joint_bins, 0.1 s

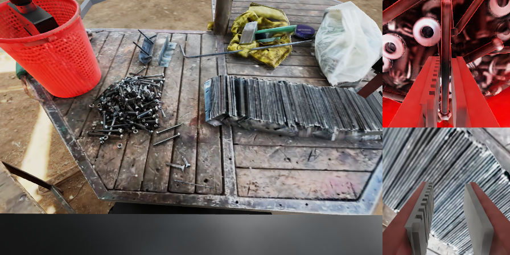R joints 66 77 -61 -88 -23 -77 -6, 393 -382 140, 1 1 -100, -57 82 0, 20. L joints -50 76 84 -65 15 -74 41, 572 375 56, 3 0 -100, 65 76 2, 7. Torso joints 132. Base. Head 0 57. Camera 109 0 417, 55 0 -84, 0 -100 1

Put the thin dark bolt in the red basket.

128 128 128 128 128 128 128 66 128 128 128 128 128 128 128 0 128 128 128 128 128 128
